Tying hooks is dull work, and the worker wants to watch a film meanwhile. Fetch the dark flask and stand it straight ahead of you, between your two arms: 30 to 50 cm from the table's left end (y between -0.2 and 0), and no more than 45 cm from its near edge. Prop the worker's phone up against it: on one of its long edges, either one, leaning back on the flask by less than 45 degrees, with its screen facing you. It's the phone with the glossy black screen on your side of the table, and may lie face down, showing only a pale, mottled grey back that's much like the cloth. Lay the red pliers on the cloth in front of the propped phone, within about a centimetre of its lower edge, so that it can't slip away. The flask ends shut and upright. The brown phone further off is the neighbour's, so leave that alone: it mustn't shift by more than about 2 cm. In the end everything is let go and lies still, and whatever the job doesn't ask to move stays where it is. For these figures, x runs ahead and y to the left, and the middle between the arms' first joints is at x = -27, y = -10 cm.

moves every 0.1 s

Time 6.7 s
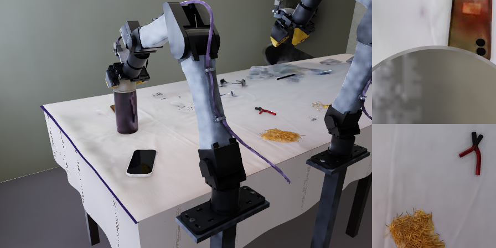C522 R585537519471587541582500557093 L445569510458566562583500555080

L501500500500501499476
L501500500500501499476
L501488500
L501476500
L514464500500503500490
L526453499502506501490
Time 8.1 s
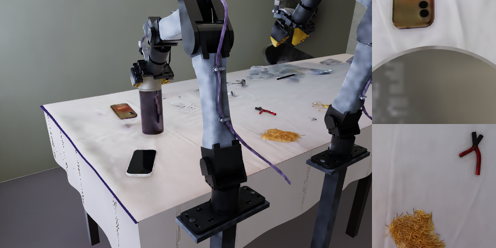C522 R585537519471587541582500557093 L470568509473574561592501540080

L542458503513511504490
L543458504513511504490
L547459502513512504490
L539459502513510504490
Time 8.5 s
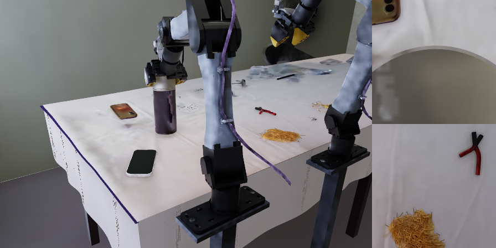C522 R585537519471587541582500557093 L482568510479575563595501531080

L541459502514510503490
L542460502514511503490
L546460501514511503490
L539460501514510503490
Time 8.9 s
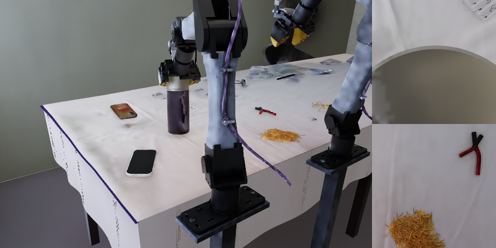C522 R585537519471587541582500557093 L494568510485574565598501522080

L540461502514510502490
L538462502514509502490
L538462502514509502490
L533468501514508501490
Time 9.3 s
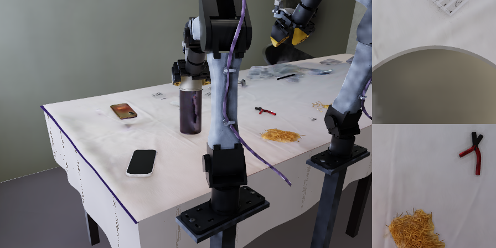C522 R585537519471587541582500557093 L504569510490574566599501514080

L525474501514506501490
L513474500514503500490
L508479500512502500490
L508483501511502500490
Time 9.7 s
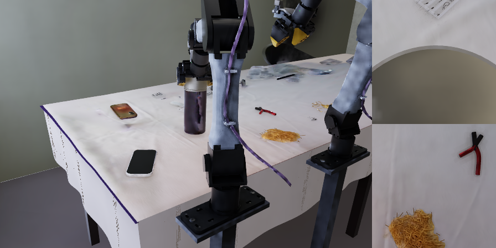C522 R585537519471587541582500557093 L508569510492572569599501510080

L508486501511502500490
L507486500509502500490
L507488500508502500490
L507491499507502500490
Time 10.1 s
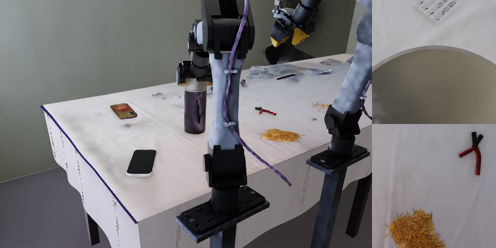C522 R585537519471587541582500557093 L508569511492569572599501510080

L507493499507502500490
L507495498506502500490
L507497497505502499490
L507499496504502499490
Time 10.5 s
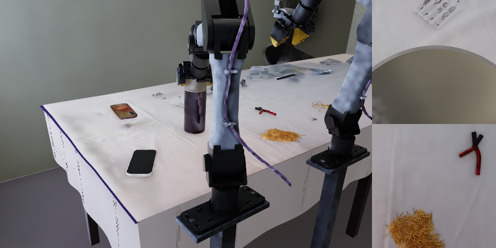C522 R585537519471587541582500557093 L508569512492567573599501510080

L507498496504502499490
L507498495503502499490
L507498495503502499490
L507498495503502499490
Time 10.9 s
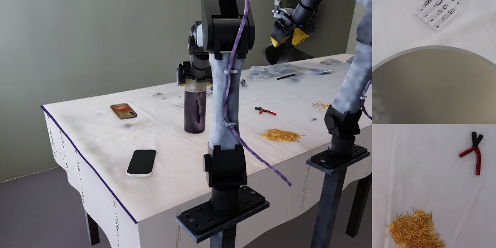C522 R585537519471587541582500557093 L508569512492566574599501510080

L507498495503502499490
L507498496
L507498497
L506499498
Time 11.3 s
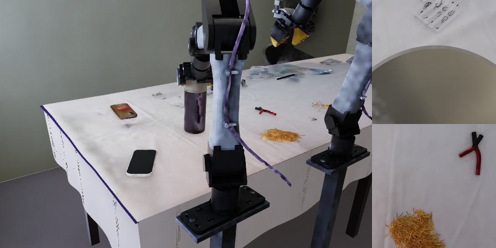C522 R585537519471587541582500557093 L508569511492565576600501510080

L506499499
L505499499
L505499499
L503499499
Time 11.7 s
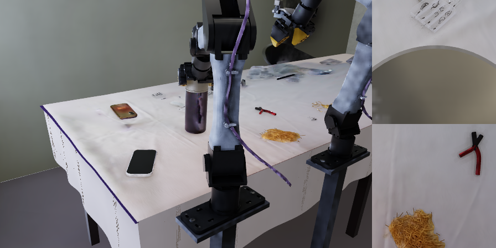C522 R585537519471587541582500557093 L509569511492564576600501509080

L502499499
hold
hold
hold
hold
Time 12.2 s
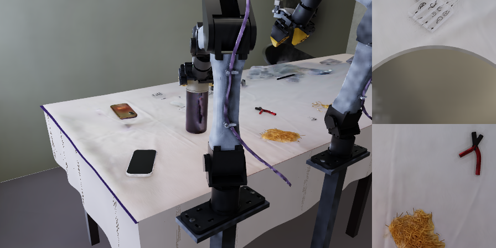C522 R585537519471587541582500557093 L510569511494565576600500508080

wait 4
L498499499
hold
hold
hold
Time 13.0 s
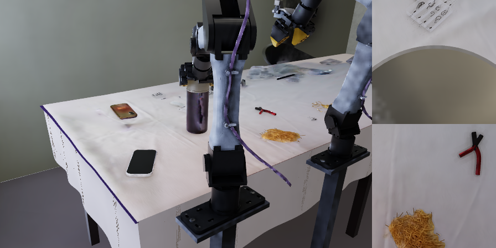C522 R585537519471587541582500557093 L510569511494565576600500508080

L499499500500499500514
L499499500500499501514
L498499500500499501512
L496501500
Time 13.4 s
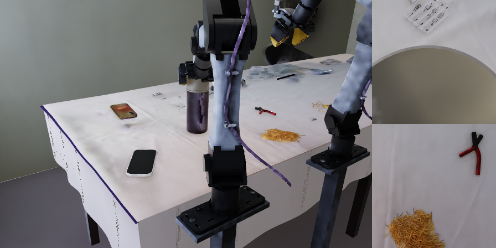C522 R585537519471587541582500557093 L511568511495564577600498507092

L495504500
L495504500
L496496491
L497488481
L499476467
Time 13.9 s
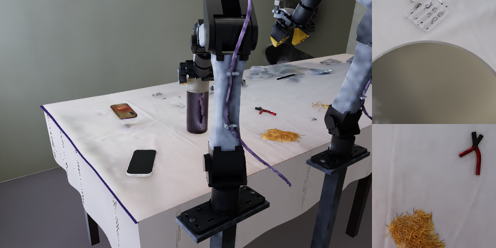C522 R585537519471587541582500557093 L511565508495564577600498508092

L500468456
L493480452495500501500
L486497452490500501500
L483514460487500501500
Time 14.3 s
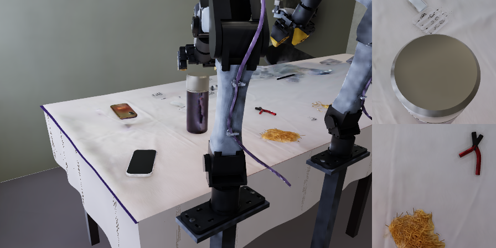C522 R585537519471587541582500557093 L511552497494560580600499508092

L477530463483502501500
L475535465482504500500
L472535464482505500500
L480528471486505500500
